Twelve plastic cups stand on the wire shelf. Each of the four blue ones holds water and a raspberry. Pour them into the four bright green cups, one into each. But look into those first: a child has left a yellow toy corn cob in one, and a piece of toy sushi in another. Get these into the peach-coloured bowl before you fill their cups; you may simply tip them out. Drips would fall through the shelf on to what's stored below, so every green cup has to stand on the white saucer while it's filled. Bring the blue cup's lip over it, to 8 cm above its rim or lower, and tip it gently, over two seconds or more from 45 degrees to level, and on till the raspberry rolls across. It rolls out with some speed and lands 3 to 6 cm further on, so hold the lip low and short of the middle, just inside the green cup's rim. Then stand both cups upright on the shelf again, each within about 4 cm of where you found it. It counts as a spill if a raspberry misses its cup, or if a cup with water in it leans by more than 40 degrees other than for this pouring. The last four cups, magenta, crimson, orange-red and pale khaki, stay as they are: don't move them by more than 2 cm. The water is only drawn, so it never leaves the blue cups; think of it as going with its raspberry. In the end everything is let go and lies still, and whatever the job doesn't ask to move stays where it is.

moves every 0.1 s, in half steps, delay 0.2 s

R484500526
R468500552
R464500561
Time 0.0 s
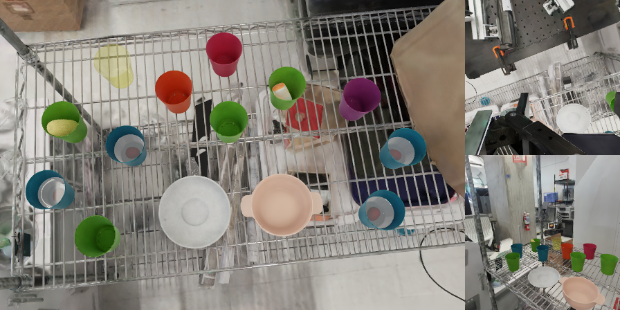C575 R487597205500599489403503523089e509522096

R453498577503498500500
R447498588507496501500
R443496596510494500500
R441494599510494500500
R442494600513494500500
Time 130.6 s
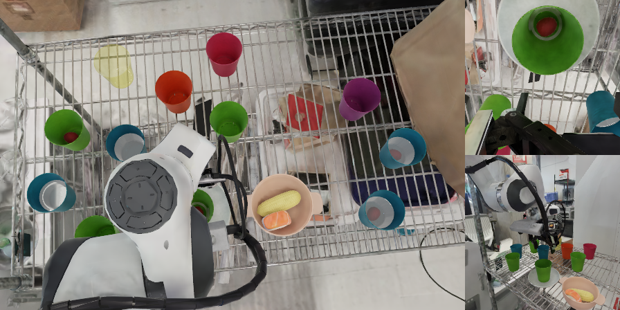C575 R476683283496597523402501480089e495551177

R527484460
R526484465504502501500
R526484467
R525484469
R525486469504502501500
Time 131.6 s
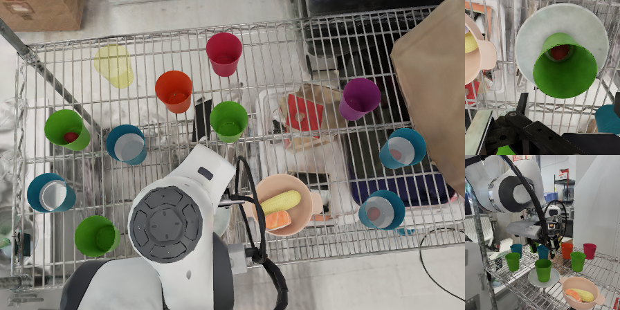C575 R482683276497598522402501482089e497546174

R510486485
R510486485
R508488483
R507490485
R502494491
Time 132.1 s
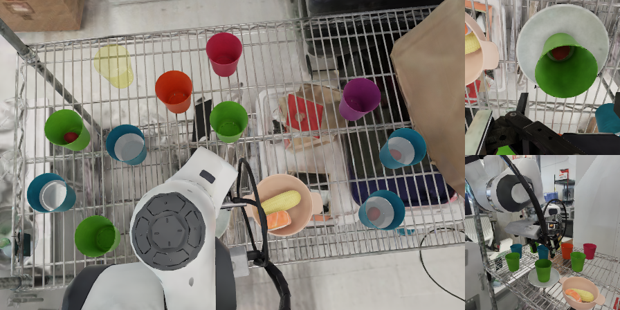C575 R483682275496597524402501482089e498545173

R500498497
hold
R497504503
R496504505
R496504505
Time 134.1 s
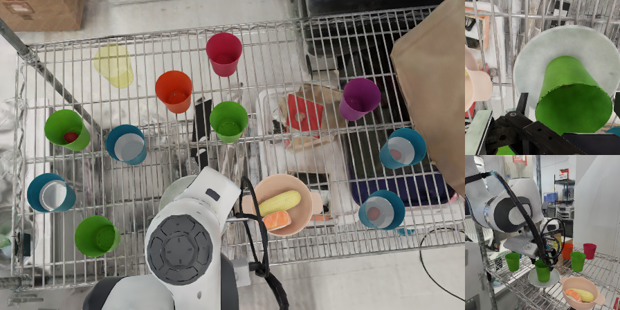C575 R483695272496597524402500482089e497551178

R498498509
R498498506
R499500504497500500460
R500502503497500500460
R500502500497500500460
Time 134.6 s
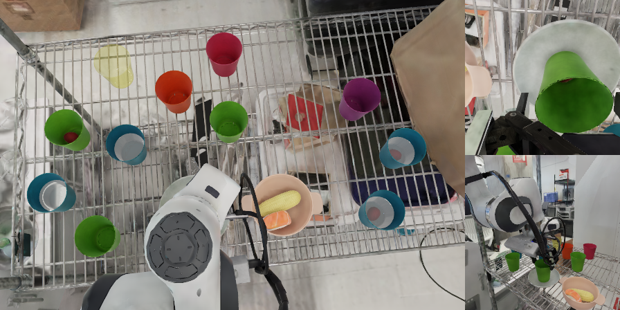C575 R483694274496597525402500482086e497552178

R500504497497500500460
R501504496497500500460
R501504496497500500460
R501504496
R501504496
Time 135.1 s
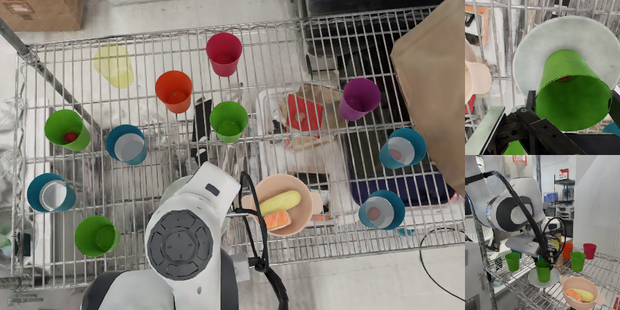C575 R483694274496597525402500482074e497552178

R501504496
R501504496
R501482496
R501460496
R507424503500504500490
R511390512503506500490
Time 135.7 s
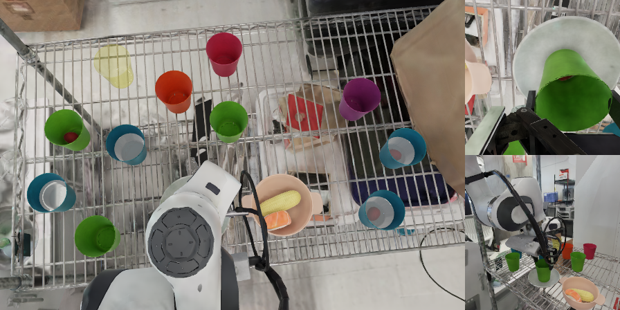C575 R483694274496597523402500482074e498551178

R523376526506508499490
R533374532506510499490
R544392541506512499490
R549410547504512498490
R554430557504512498490
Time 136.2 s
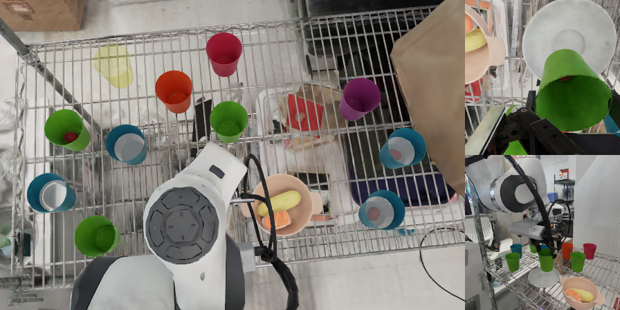C575 R486678279496597525401500484074e500546174

R558444565506512499490
R559456571506512499490
R561466578507510498490
R561478583507510498490
R560486588507508498490
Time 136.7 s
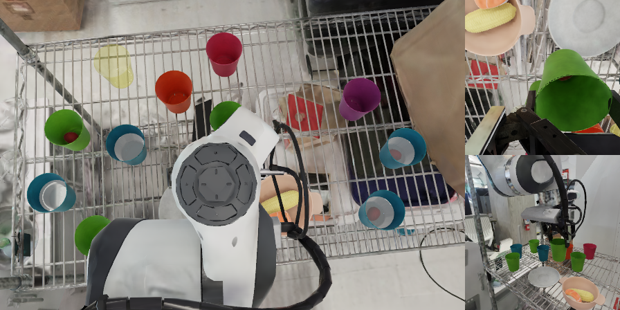C575 R495669288497597526401499490074e503545173

R561492590507508498490
R559494592507508498490
R561496593507508498490
R560496595507508498490
R560500595505508497490
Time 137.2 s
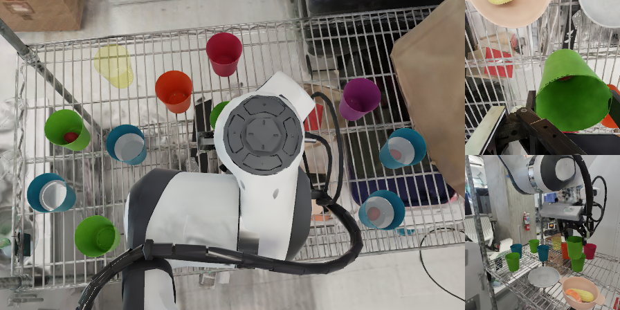C575 R506668300498596528400499495074e506551179

R560502595505506497490
R558510596507506498490
R557516595507506498490
R554528592508508496490
R551536590508508496490
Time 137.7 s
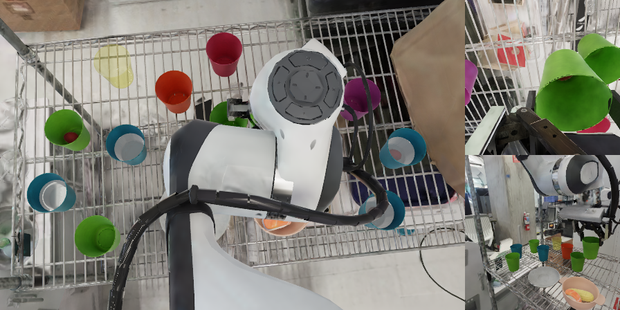C575 R518671315499596530400499501074e510563187

R533526570508506496490
R526530563507506495490
R520530555505504497490
R517528549505506497490
R513516541505506497490
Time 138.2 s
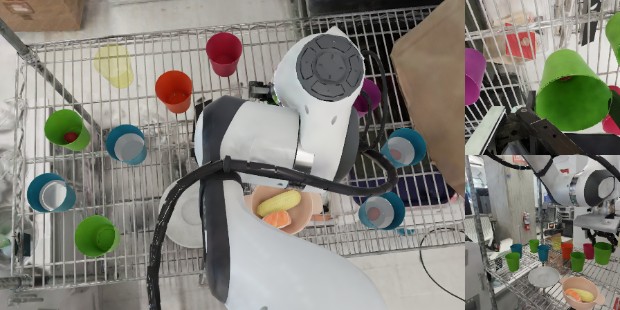C575 R525679324500595531400499503074e514576193

R511516534507506495490
R506512528507506495490
R504510524507506495490
R504508524507506495490
R504504524507506495490
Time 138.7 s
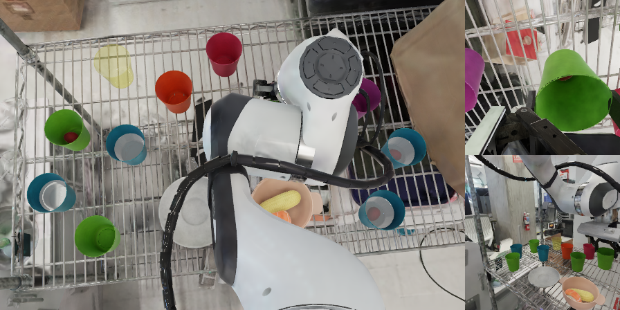C575 R527685327500595531400499504074e515584195

R507502523508506496490
R507502523508508496490
R507502523508508496490
R504496524508506496490
R502492523508506496490
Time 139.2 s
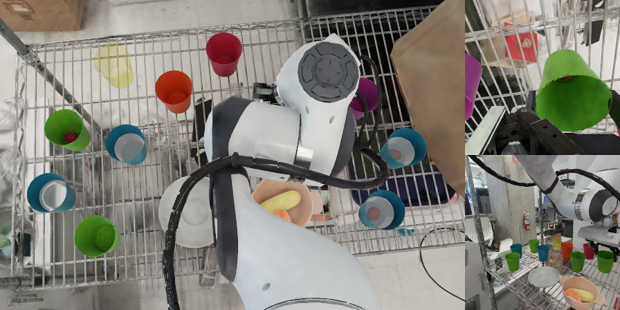C575 R527689327500595531400498505074e515588195

R502486523509506495490
R502484523508506493490
R502482523508504493490
R501484521508504493490
R502486517507504495490
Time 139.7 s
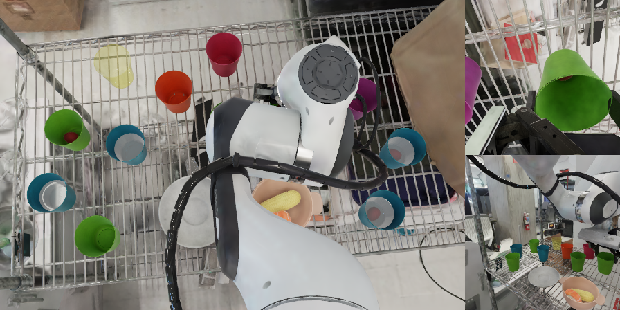C575 R528690328500595531400498506074e515589196

R498492512504502495490
R499498504
hold
R503502500
R506500499
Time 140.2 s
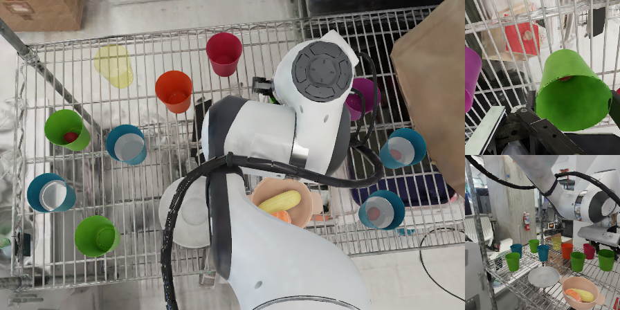C575 R527688330502594534400500507074e514590196

R504500498
hold
hold
hold
R501516498502500501490
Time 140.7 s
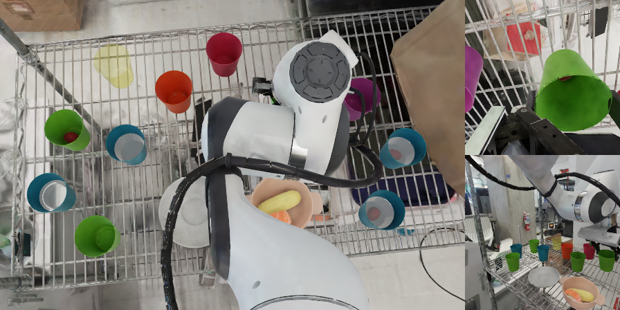C575 R528688330503594534400501507074e514590196

R500532500506500502490
R500542500
R500546497
R498534496
R496520499
R496506502
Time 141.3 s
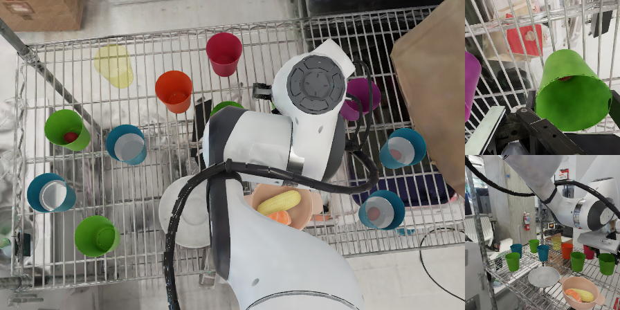C575 R528695330504593536400501507074e514593196

R494504501
R494504501
R494504501
R494504501499500504515
R496504499499500504515
R496504499499500502515
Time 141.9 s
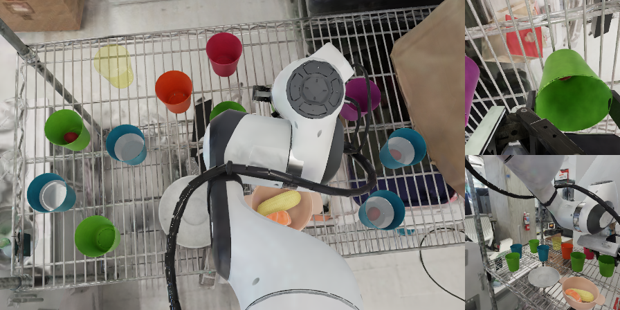C575 R528695330503593536400501508074e514594196

R498502499499500502507
hold
R500494500
R500494500
hold
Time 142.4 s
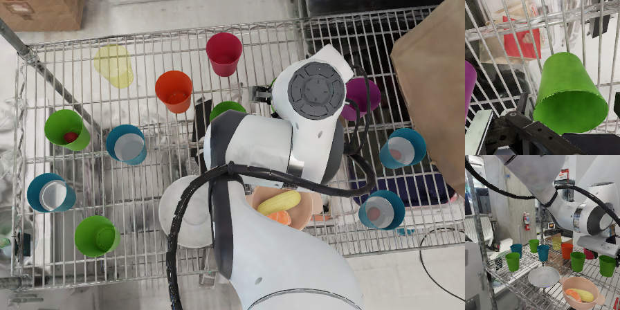C575 R528696330503593537400500508089e514595196

hold
R498500496
R498500496
R498470496
R498440496
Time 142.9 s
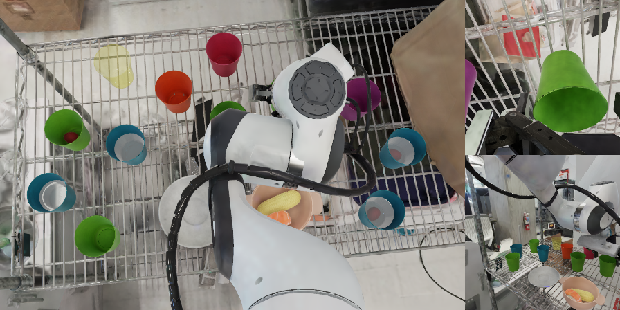C575 R528695330502593536400499508089e514594196

R480430481497494500500
R461428463494490498500
R439448438491486498500
R425466421490484497500
R419480409490484497500
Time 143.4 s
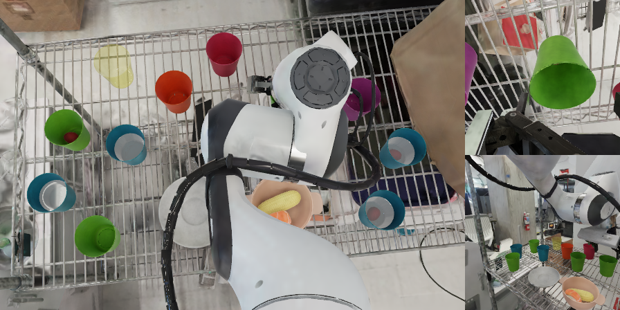C575 R525686331501593537400499505089e513588195

R422484406493486497500
R426486407495486496500
R431486408497486495500
R431486408497484495500
R433486407497484495500
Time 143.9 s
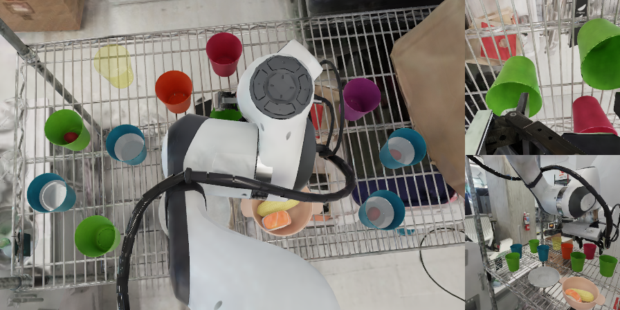C575 R510685321498595533400498498089e508576193

R432486409497484495500
R435486409498484493500
R435486412498484493500
R437486413498484493500
R437486413498484493500
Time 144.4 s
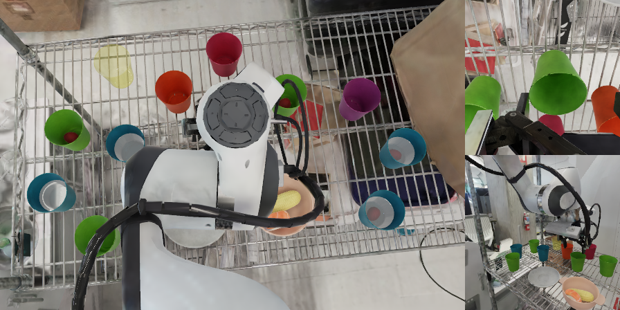C575 R494685309495596529401498489089e502566188

R438486414499486494500
R437486416499486494500
R437486416499486494500
R439486417499486494500
R439486417499486494500
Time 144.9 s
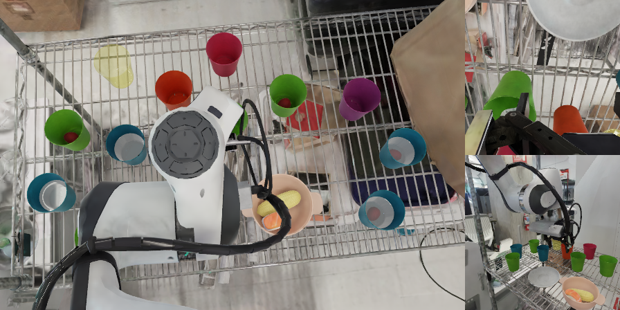C575 R482685299494597525402499481089e498560184

R440486418501488496500
R439486420501488496500
R439486420501490496500
R439486420501490496500
R439484422501490496500
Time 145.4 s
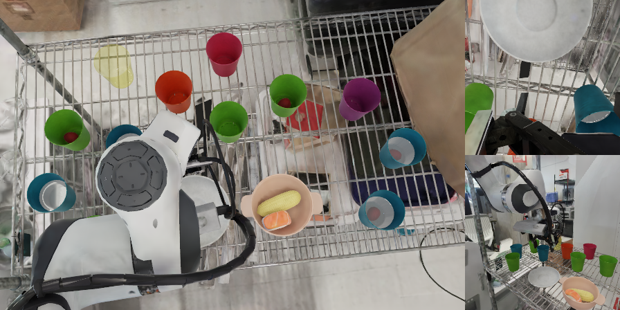C575 R466685286492597522404499471089e492555179

R439484422501490496500
R441486424501490496500
R441486424501490496500
R464486440503494497500
R468486444503494497500
